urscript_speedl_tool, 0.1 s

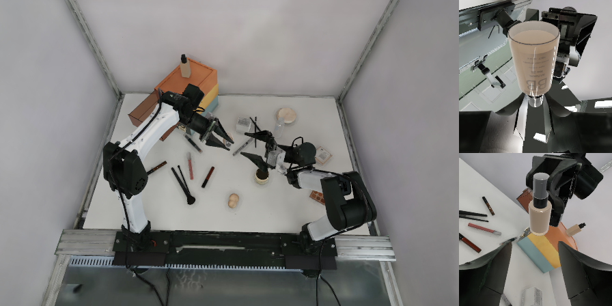R 68 738 480, -99 -14 8, 16 -77 62, 67. L 4 692 452, 85 42 -30, 52 -65 55, 21. Camera 989, 1 86 52, 100 -1 0

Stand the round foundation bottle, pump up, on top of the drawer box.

speedl(in_tool([0.000, 0.000, 0.000, -0.02, -0.02, -0.02]), a=5) # right
rq_move(59) # right
speedl(in_tool([0.004, -0.002, 0.007, 0.02, 0.02, -0.06]), a=5) # left
rq_move(255) # left
